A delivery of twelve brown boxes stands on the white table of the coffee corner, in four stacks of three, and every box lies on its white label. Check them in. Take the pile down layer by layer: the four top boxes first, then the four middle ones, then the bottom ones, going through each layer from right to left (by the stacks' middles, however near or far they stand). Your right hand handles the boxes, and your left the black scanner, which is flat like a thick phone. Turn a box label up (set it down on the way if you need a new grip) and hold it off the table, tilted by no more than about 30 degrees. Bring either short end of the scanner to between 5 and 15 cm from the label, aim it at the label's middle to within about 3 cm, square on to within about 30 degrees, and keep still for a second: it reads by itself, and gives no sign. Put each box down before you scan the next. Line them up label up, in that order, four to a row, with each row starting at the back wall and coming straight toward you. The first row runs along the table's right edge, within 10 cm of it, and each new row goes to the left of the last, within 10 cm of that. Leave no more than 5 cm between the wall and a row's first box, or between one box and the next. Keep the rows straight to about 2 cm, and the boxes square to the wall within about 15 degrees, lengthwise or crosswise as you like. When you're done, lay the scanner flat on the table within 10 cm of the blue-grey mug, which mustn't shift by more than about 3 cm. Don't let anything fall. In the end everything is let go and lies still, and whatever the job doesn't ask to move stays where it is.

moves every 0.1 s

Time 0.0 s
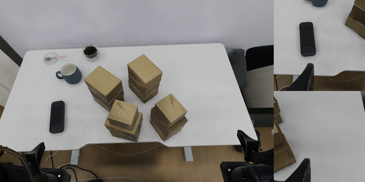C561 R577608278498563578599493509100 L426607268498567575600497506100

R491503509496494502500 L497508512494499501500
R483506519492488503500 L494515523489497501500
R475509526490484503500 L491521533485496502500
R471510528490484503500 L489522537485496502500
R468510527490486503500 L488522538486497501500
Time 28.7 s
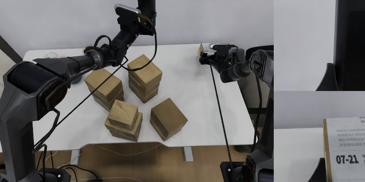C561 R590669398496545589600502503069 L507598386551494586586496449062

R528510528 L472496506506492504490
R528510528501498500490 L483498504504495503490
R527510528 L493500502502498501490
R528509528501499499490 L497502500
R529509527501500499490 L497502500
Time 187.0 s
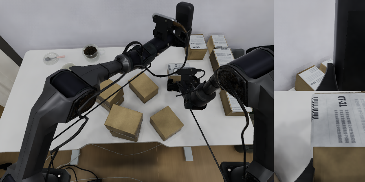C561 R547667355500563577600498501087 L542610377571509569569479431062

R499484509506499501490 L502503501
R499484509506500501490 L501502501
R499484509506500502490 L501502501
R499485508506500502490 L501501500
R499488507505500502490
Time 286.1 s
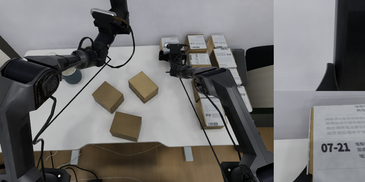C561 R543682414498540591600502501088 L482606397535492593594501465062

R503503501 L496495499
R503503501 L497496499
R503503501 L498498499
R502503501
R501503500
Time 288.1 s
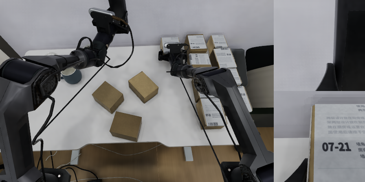C561 R543683415498541591600499503099 L481605396534491594594501466062

R500489492
R500477484
R498468477
R494462475502499501500
R487470471501495500500
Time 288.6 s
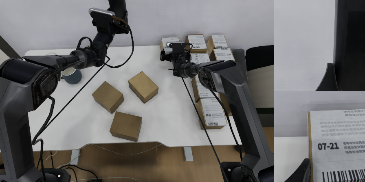C561 R545675407499543590600498502099 L481605396534491594594501466062

R481480465500492498500
R477489461499490498500
R476492459498490498500
R476492459498490498500
R478491460499490499500
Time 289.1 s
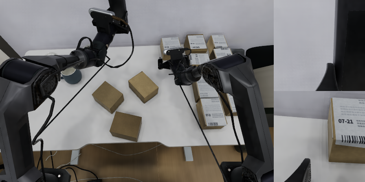C561 R539671391490547588599495514099 L481605396534491594594501466062

R478490460500489499500
R479491459500488500500
R479491458499488500500
R479491458499488501500
R478491458499488501500
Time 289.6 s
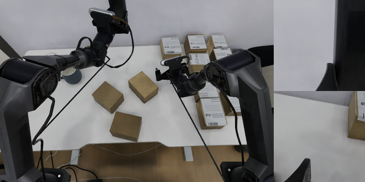C561 R532669374478550584596494528099 L481605396534491594594501466062

R479491458499488501500
R479492457499487502500
R480492457500487502500
R480493456500487503500
R480493456500487503500
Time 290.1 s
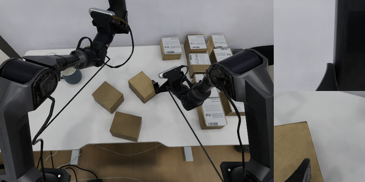C561 R526667357465552578590495544099 L481605396534491594594501466062

R485494470500491503500
R486495472500491503500
R487495473501491503500
R487495471500491503500
R489495479500494502500
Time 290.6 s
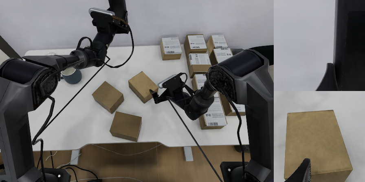C561 R522667347455552573584497554099 L481605396534491594594501466062

R490495482500495502500
R492496483501495502500
R493496483500495502500
R493496484500495502500
R493497485500495502500
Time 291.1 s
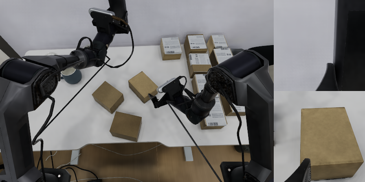C561 R520666342451551571581497558099 L481605396534491594594501466062

R493497486500496503500
R493496486500496503500
R493497486500496502500
R495498489500497502500
R496498491
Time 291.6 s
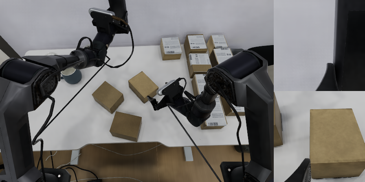C561 R519665340448550570580498561099 L481605396534491594594501466062

R497498493
R497499493
R497499493
R497500493
R498500495
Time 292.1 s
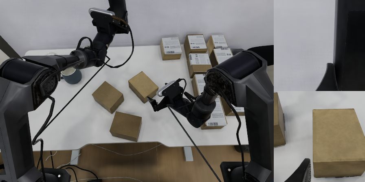C561 R518665338447549569579499561099 L481605396534491594594501466062

R499499498
hold
hold
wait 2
R495509507
R489519514
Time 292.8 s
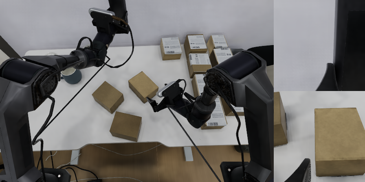C561 R518666338446550568579500562099 L481605396534491594594501466062

R485527519
R483530523
R484531524
R485532524
R485532523
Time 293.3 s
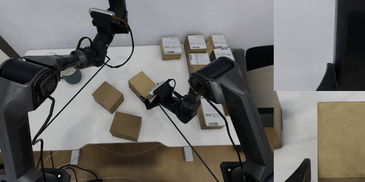C561 R510678346445549568578500563099 L481605396534491594594501466062

R486532523
R491522516
R497513509
R500506505499502499461
R501504504499502499461
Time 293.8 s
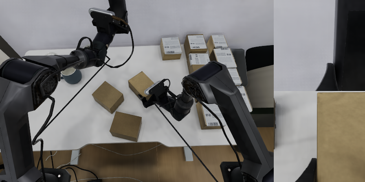C561 R507684350445549568578500563081 L481605396534491594594501466062

R501504504499501499475
R501504503499501499484
R501504503499501499485
R502504501499501499485
R501491500498499498490
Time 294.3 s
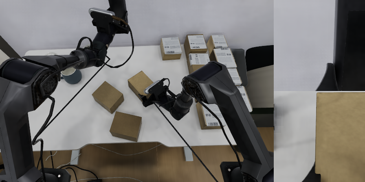C561 R507683351446549568578500563077 L481605396534491594594501466062

R500477498498497497490
R498472494495492492490
R496468490495487490490
R499467492496484487490
R504469492498484484490
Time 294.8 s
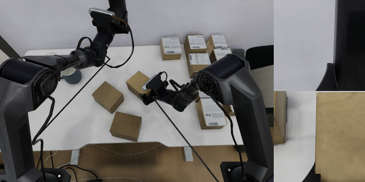C561 R507676348447563556569495572077 L481605396534491594594501466062

R509472493500485482490
R512474494502486481490
R511477495504486480490
R509478496506486480490
R505480497506485480490
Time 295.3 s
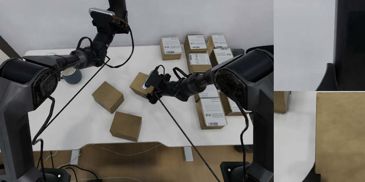C561 R513670345458578547552478583077 L481605396534491594594501466062

R501480499506485481490
R498480500506485482490
R499480501505485482490
R500481500503485483490
R502481499501485483490
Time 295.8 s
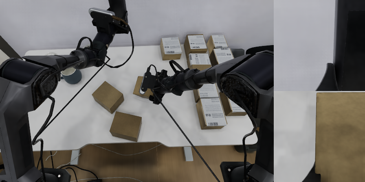C561 R515667343473587541526466590077 L481605396534491594594501466062

R502481497499484484490
R501481495497483484490
R499481492496483485490
R498481490495483486490
R499483488496482486490
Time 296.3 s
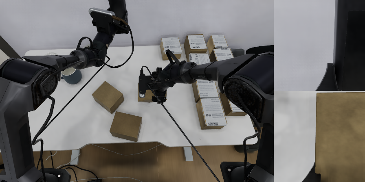C561 R517663339487595528497472596077 L481605396534491594594501466062

R500484487496482486490
R501486489497483485490
R502487491499483483490
R505490494501484481490
R507494495501485480490
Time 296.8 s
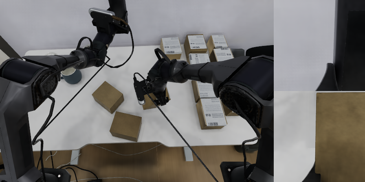C561 R518660333504598521471481594077 L481605396534491594594501466062

R508499495501486479490
R509501494501487478490
R508503494502487478490
R507504494502487479490
R506506496503487479490
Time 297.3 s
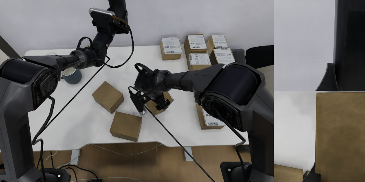C561 R521663329528593523450493586077 L481605396534491594594501466062

R506508497504487479490
R504509500504491485490
R503508502503494492490
R501506505503497497490
R501504506503498498490
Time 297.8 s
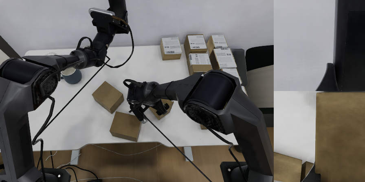C561 R522668327540587528441501581077 L481605396534491594594501466062

R500503506503498499490
R499503506
R499504506
R499504506
R499502505
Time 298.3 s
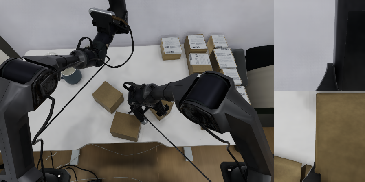C561 R523671327540587528441501581077 L481605396534491594594501466062

R499499505
R499498505
R499498505
R499498505
R499498505
R499498504
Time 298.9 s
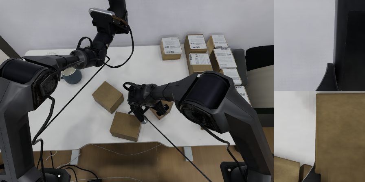C561 R522671328540587530441500580077 L481605396534491594594501466062

R500498503
hold
hold
hold
hold
R500499499499500500524
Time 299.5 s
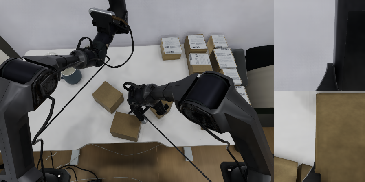C561 R522671329540586531440499580080 L481605396534491594594501466062

R500499499499500500524
R500499499500500500516
hold
hold
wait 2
R499486498
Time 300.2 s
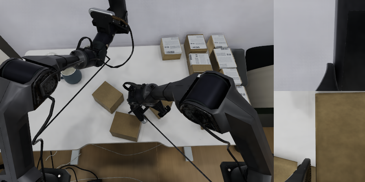C561 R522670329539586531440499580099 L481605396534491594594501466062

R497472497
R496461495
R494457493
R496467494499508502500
R499478495499515505500
